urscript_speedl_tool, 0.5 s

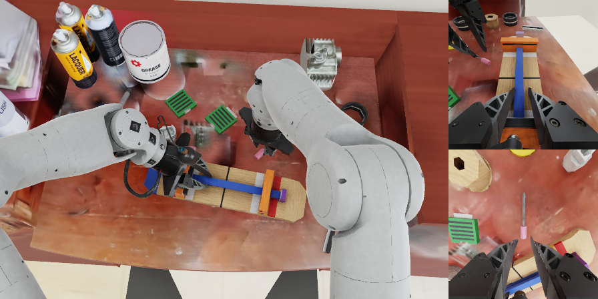R 90 922 379, -4 100 -5, 72 0 -70, 29. L -39 915 296, 64 75 -14, -20 -1 -98, 30. Camera 972, 0 93 38, 100 0 0

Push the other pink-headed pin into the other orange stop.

speedl(in_tool([0.000, 0.000, 0.000, 0.00, 0.00, 0.00]), a=5) # right
rq_move(163) # right
speedl(in_tool([0.001, -0.002, 0.014, 0.00, 0.01, 0.00]), a=5) # left
rq_move(160) # left
